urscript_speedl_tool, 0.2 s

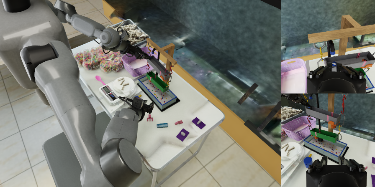R 47 846 632, 33 59 74, 91 -1 -41, 33. L 51 774 913, 74 62 26, 33 0 -94, 14. Camera 1059, 0 77 63, 100 0 0

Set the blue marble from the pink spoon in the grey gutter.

speedl(in_tool([0.000, 0.000, 0.000, 0.00, 0.00, 0.00]), a=5) # right
rq_move(162) # right
speedl(in_tool([0.007, -0.003, 0.046, 0.04, -0.01, -0.03]), a=5) # left
rq_move(255) # left
